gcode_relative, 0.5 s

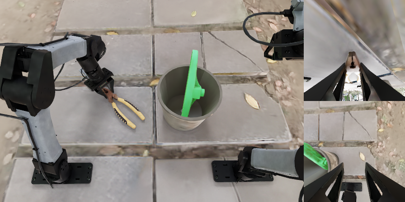R 272 -347 303, 46 2 -89, 2 -100 -2, 50. L 309 178 18, -22 -27 -94, 70 -71 4, 34. Camera -91 8 712, 46 -1 -89, -1 -100 1

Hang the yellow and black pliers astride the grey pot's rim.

T1 G91 G1 X0.0 Y0.0 Z0.0 A0.0 B0.0 C0.0 S50.8
T2 G91 G1 X-5.4 Y-9.0 Z71.2 A6.9 B-10.5 C-8.0 S0.0
